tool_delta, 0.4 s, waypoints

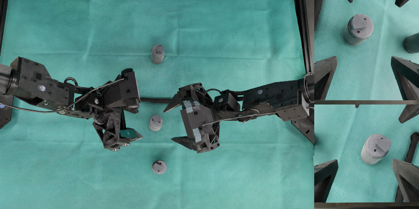R 70 716 109, -69 72 -9, -28 -15 95, 65. L -16 715 113, 65 75 -11, 17 -28 -94, 65. Camera 794, 5 98 22, 100 -5 0

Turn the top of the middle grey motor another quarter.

R474491520463537556494 L542509505519456486501
